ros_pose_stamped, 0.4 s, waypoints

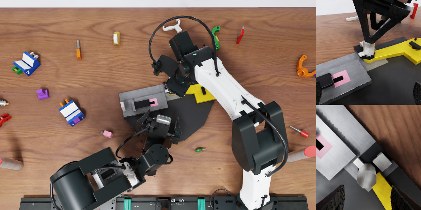R 394 -35 84, 13 23 -96, 86 -52 0, 48. L 282 7 80, 93 -25 -26, -27 -96 -1, 94. Camera 41 24 908, 32 0 -95, 0 -100 0
right_pose: {position: {x: 0.3941, y: -0.0348, z: 0.0838}, orientation: {x: -0.863, y: -0.487, z: -0.115, w: 0.066}}
right_gripper: {position: 0.0478}
left_pose: {position: {x: 0.2822, y: 0.0068, z: 0.0805}, orientation: {x: 0.786, y: -0.110, z: 0.603, w: 0.077}}
left_gripper: {position: 0.0940}

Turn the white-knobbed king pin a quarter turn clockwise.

right_pose: {position: {x: 0.3953, y: -0.0304, z: 0.0663}, orientation: {x: -0.861, y: -0.490, z: -0.114, w: 0.069}}
right_gripper: {position: 0.0472}
left_pose: {position: {x: 0.2825, y: 0.0067, z: 0.0812}, orientation: {x: 0.786, y: -0.112, z: 0.602, w: 0.078}}
left_gripper: {position: 0.0950}
